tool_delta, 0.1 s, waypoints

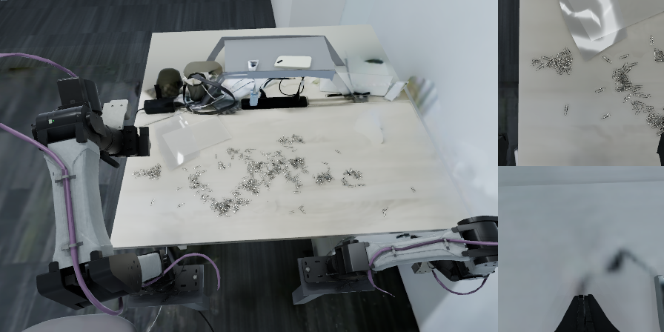R 598 966 279, -6 68 73, -100 -3 -5, 0. L -301 546 391, -2 87 49, 100 -1 5, 90. Camera 867, 0 85 52, 100 0 0

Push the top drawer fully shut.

R475497496500491497500 L500500500
